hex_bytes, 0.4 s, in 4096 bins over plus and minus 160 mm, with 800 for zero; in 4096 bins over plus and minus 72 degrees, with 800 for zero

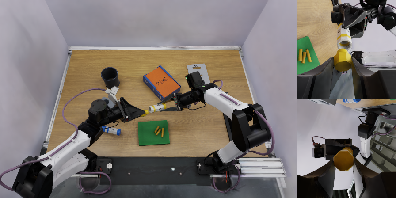R 55 808 409, -86 51 -10, 28 30 -91, 30. L -43 785 373, 85 18 49, 30 -93 -19, 31. Camera 979, -1 87 49, 100 1 0

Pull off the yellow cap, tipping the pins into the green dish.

8027FB801800800800FFF7F98038008047FD801FFF
